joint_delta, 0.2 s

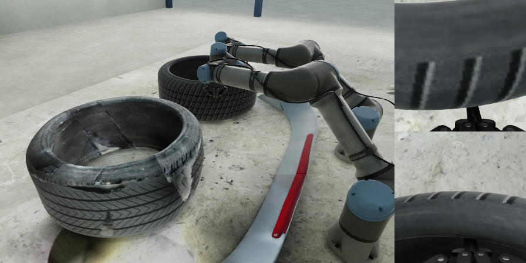R joints -102 -146 -39 -74 47 84, 791 -773 204, -2 -72 -69, -98 15 -12, 0. L joints -116 -139 -48 -69 80 39, 702 -268 163, 12 -29 -95, -92 -40 0, 0. Camera 201 1022 788, 37 -78 -51, -90 -43 0

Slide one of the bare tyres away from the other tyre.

R495495517499493497500 L493498502503497497499
